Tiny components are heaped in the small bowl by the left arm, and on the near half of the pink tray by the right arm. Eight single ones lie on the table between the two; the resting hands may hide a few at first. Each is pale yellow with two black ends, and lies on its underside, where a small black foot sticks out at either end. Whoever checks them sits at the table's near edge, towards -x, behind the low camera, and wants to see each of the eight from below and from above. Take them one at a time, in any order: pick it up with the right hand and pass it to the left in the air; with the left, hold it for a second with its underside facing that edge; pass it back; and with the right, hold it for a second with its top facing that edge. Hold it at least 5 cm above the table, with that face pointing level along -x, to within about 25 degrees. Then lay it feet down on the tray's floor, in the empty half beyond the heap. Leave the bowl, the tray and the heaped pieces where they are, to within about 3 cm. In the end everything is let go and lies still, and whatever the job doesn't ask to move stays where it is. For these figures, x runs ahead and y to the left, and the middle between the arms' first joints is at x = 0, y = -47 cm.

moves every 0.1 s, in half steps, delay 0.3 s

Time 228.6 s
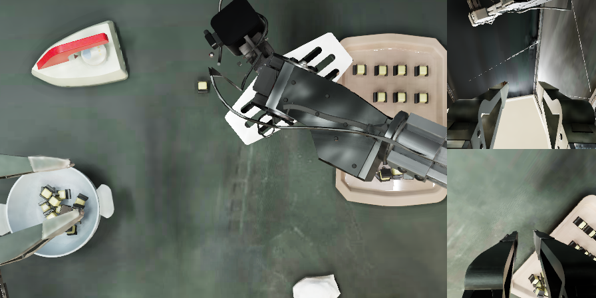C586 R521700280511598518580481557022 L472623249593467519480500598042

R407506499530540527500
R426502503525530521500
R442500502521522516500
R463496501512510510500
R476494500507502505500
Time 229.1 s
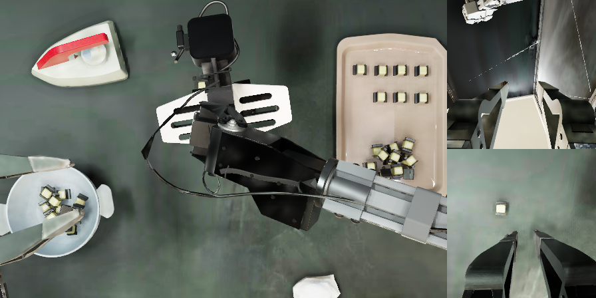C586 R501703280501592539599492514022 L472623249593467519480500598042

R483492499
R486494499
R486492499
R487494498
R489496497
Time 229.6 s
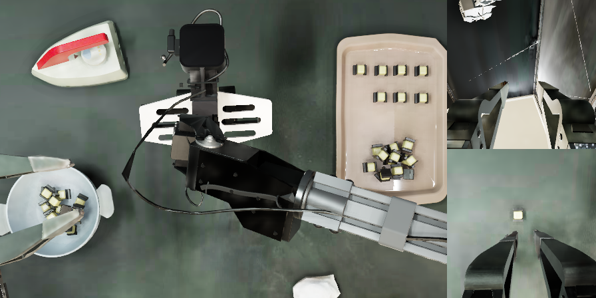C586 R497704280501590544600496506022 L472623249593467519480500598042

R493498498
R496498498
hold
hold
hold
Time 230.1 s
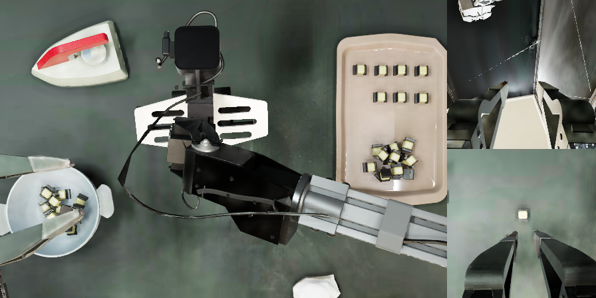C586 R495703280500589546600497506022 L472623249593467519480500598042

R500518508500500500508
R498536518500500500508
R497550527500502500505
R500552533
R504542531
R503530527
R503514519
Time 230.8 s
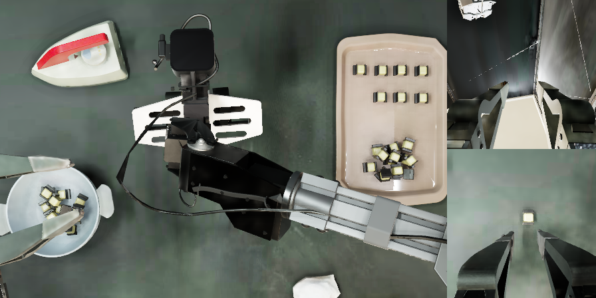C586 R494709281499589546600497508029 L472623249593467519480500598042

R504504513
R504502510
R504502510
R504500510
R504500507
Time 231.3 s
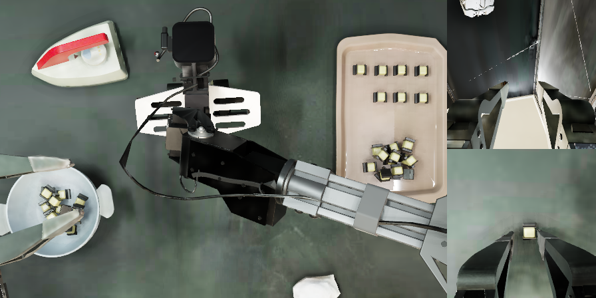C586 R494714284499589546600497507029 L472623249593467519480500598042

R503498506
R503498503
hold
hold
hold
hold
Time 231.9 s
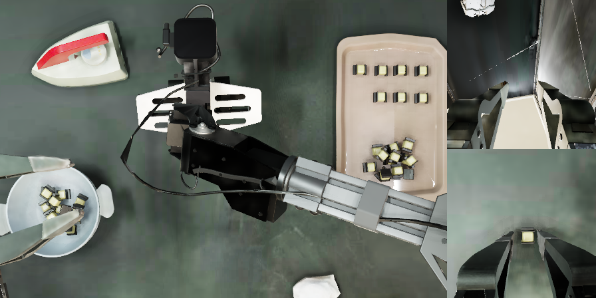C586 R494714285500589546600497506029 L472623249593467519480500598042

R500500500500500500470
R500500500500500500470
R500500500500500500484
R500500500500500500488
R500500500500500500488
R500500500500500500488
R500476500
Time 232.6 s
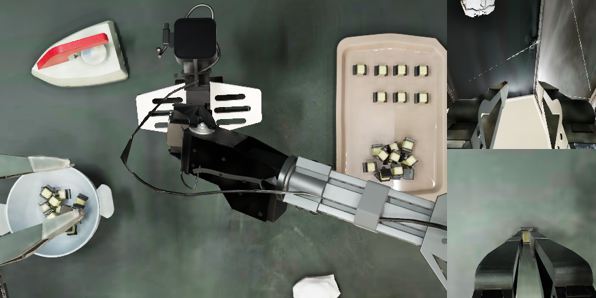C586 R494714285500589546600497506012 L472623249593467519480500598042

R500452500
R516408482489496500490
R528370463477492502490
R548358445466488501490
R565370432458486498490
R564370433461488496490
R556364443463490496490
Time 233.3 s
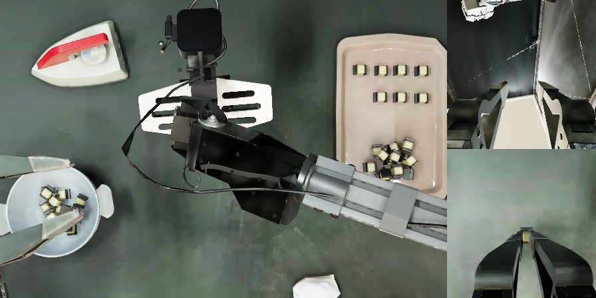C586 R498700281500593538599496510012 L472623249593467519480500598042

R545358448469490496490 L517518506493500498500
R537354455473490500490 L535538509485500498500
R528370463479492501490 L560572512472502496500
R525386469483492502490 L576592515463502493500
R517416477487494501490 L586602519459500491500
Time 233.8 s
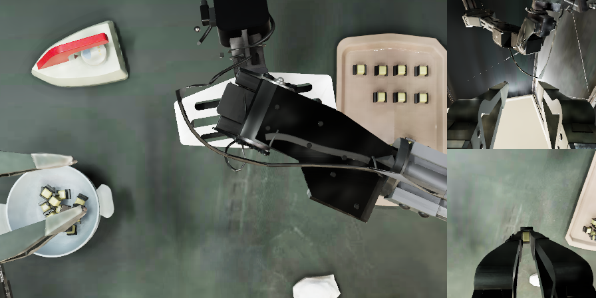C586 R511672269502599511598496519012 L473624250592467520479502598042

R511436482491494502490 L588598522459500488500
R506464489494496503490 L597588525462500489500
R502482493 L601582527464500490500
R499490499 L598550527473500492500
R499492499 L595522527483500494500
